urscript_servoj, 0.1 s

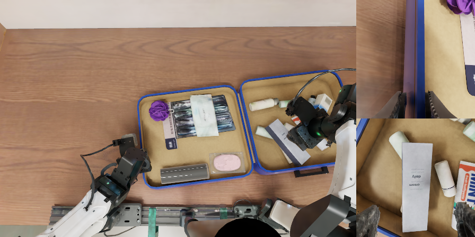R joints -26 80 65 -66 -13 -65, 251 -334 170, 22 13 -97, 62 -78 4, 68. L joints -35 50 7 -7 -12 -44, 206 160 44, 64 -16 -75, 14 -94 31, 15. Camera 18 16 914, 34 2 -94, 1 -100 -2
servoj([-0.4624, 1.4030, 1.1322, -1.1572, -0.2231, -1.1407]) # right
rq_move(71) # right
servoj([-0.6034, 0.8747, 0.1244, -0.1291, -0.2139, -0.7704]) # left
rq_move(215) # left

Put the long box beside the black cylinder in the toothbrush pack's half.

servoj([-0.5002, 1.4328, 1.1262, -1.1758, -0.2548, -1.1839]) # right
rq_move(74) # right
servoj([-0.6033, 0.8747, 0.1244, -0.1291, -0.2139, -0.7690]) # left
rq_move(235) # left
